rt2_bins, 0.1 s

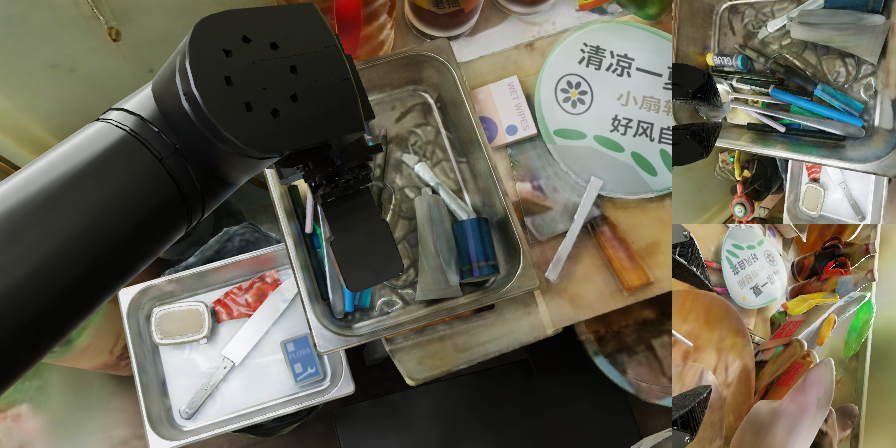R 267 -438 278, 75 32 -58, 39 -92 -2, 92. L 417 254 132, 23 2 -97, -12 99 -1, 12. Camera 167 290 757, 27 -8 -96, -24 -97 1

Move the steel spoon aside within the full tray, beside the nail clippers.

0 128 128 128 128 128 128 0 130 122 120 128 128 128 221
